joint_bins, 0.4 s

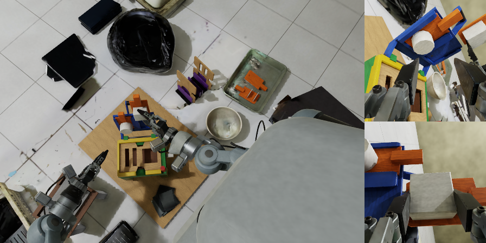R joints -87 72 -2 114 -78 -29 5, 436 -75 363, 99 10 -11, 12 -11 99, 48. L joints 38 -32 25 -82 -88 26 45, 448 113 319, 25 -93 -26, -42 -35 84, 42. Camera 123 51 1200, 21 -23 -95, -75 -67 0

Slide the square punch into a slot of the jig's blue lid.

124 135 134 122 126 136 133 10 128 128 128 128 128 128 128 105
